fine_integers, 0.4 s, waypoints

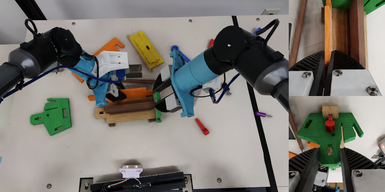R 285 -77 109, -4 50 -86, -100 -8 0, 32. L 321 29 45, -15 -49 -86, -97 -7 21, 7. Camera 105 -31 619, 34 -1 -94, -3 -100 0
28535,-7682,10928,-20107,18550,5436,3200,32141,2910,4537,19813,-17405,2976,694

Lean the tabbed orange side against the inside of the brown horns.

28516,-7757,10929,-20107,18427,5374,0,32094,1510,4537,19875,-17328,3167,0
